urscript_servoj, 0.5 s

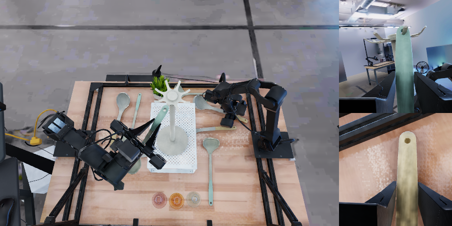R joints -39 113 59 -66 16 169, 166 -334 18, -11 -54 -83, -92 38 -13, 21. L joints -36 100 84 83 -74 76, -70 56 493, 73 -63 25, -61 -77 -18, 19. Camera -283 4 1034, 42 2 -91, 1 -100 -1
servoj([-0.6816, 1.9762, 1.0349, -1.1549, 0.2805, 2.9439]) # right
rq_move(189) # right
servoj([-0.6363, 1.7430, 1.4676, 1.4487, -1.2904, 1.3194]) # left
rq_move(194) # left

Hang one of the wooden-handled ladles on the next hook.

servoj([-0.6818, 1.9556, 1.0479, -1.1875, 0.2838, 2.9413]) # right
rq_move(243) # right
servoj([-0.6363, 1.7436, 1.4699, 1.4452, -1.2909, 1.3128]) # left
rq_move(152) # left
